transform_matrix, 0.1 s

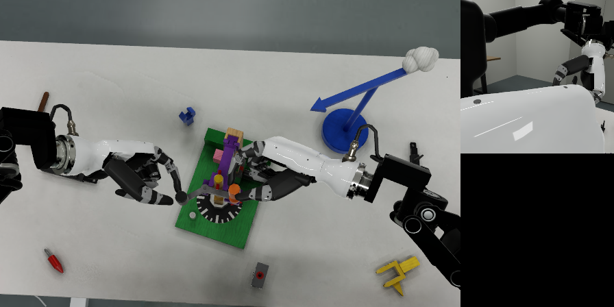R 346 13 290, -53 85 1, 85 53 3, 15, tips -42 134 182, -43 172 195, -48 131 147, -67 136 137, -87 143 129. L 340 100 260, -48 -86 -18, 71 -26 -65, 22, tips 18 112 196, 17 170 199, 28 130 154, 49 134 148, 71 139 144. Camera 195 9 956, 30 2 -96, 6 -100 0
right matrix: -0.019 0.847 -0.531 0.346 -0.025 0.530 0.848 0.013 0.999 0.030 0.011 0.290; gripper: 0.015; thumb: -0.042 0.134 0.182; index: -0.043 0.172 0.195; middle: -0.048 0.131 0.147; ring: -0.067 0.136 0.137; little: -0.087 0.143 0.129
left matrix: -0.509 0.712 -0.484 0.340 0.445 -0.264 -0.856 0.100 -0.737 -0.651 -0.183 0.260; gripper: 0.022; thumb: 0.018 0.112 0.196; index: 0.017 0.170 0.199; middle: 0.028 0.130 0.154; ring: 0.049 0.134 0.148; little: 0.071 0.139 0.144

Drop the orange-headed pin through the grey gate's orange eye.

right matrix: -0.018 0.847 -0.531 0.346 -0.026 0.530 0.848 0.014 0.999 0.029 0.013 0.286; gripper: 0.000
left matrix: -0.509 0.713 -0.483 0.341 0.445 -0.263 -0.856 0.100 -0.737 -0.650 -0.183 0.260; gripper: 0.020; thumb: 0.018 0.113 0.196; index: 0.017 0.171 0.199
